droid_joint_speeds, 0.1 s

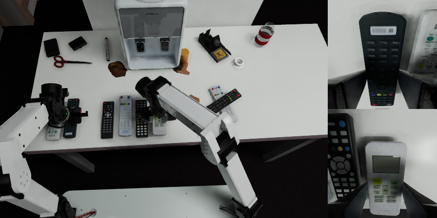R joints 39 135 113 -71 0 38, 339 -17 33, -3 -2 -100, 3 -100 2, 54. L joints 7 99 59 -34 0 3, 352 333 35, 26 1 -97, -3 100 0, 45. Camera -3 -4 893, 41 -4 -91, -3 -100 3

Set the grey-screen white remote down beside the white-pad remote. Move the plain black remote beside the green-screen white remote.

[-0.02, 0.06, -0.13, 0.09, -0.08, -0.08, 0.84, 0.00, 0.10, -0.10, 0.19, 0.00, 0.00, 1.00]
